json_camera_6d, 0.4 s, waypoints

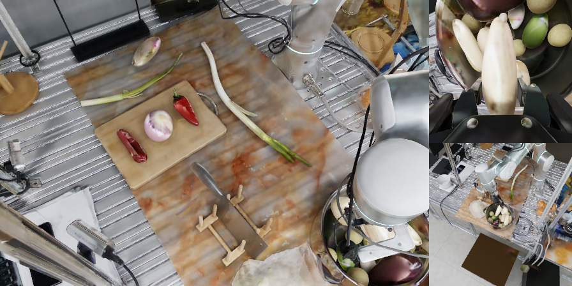R 357 165 829, 30 30 90, -92 35 19, 46. Camera 990, 2 -45 -89
{"arm": {"position": [0.357, 0.165, 0.829], "rotation": [0.254, 0.889, -0.380, -0.918, 0.345, 0.193], "gripper": 0.046}}

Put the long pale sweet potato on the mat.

{"arm": {"position": [0.353, 0.141, 0.772], "rotation": [0.249, 0.886, -0.390, -0.921, 0.342, 0.189], "gripper": 0.006}}
